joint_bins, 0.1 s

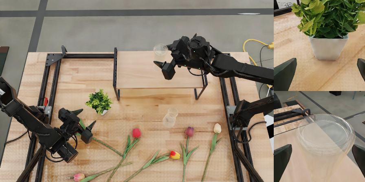R joints -28 76 55 -4 1 0, 212 -91 251, 47 78 -41, 86 -51 1, 81. L joints -42 87 24 -32 -65 -94, 9 233 60, 70 -59 -40, -65 -76 -1, 80. Camera -300 10 1014, 42 0 -91, 0 -100 0

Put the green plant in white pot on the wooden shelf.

128 123 126 125 128 128 255 140 128 119 164 134 158 253
